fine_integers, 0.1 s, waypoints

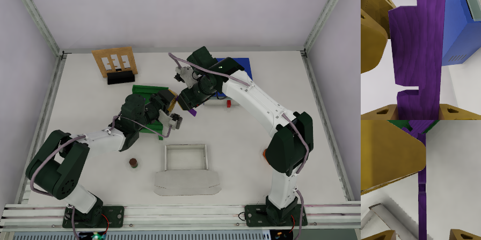R 337 -14 192, 18 42 -89, 65 -73 -21, 31. L 367 33 172, 66 -72 -21, -14 16 -98, 23. Camera -168 6 954, 50 0 -87, -1 -100 -1
33662,-1441,19188,-25989,-9284,-4499,3119,36663,3288,17233,-7706,19970,-16142,2336

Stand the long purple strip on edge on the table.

33546,-1258,18093,-26003,-9291,-4607,3040,36677,3357,17162,-7703,19965,-16167,1827
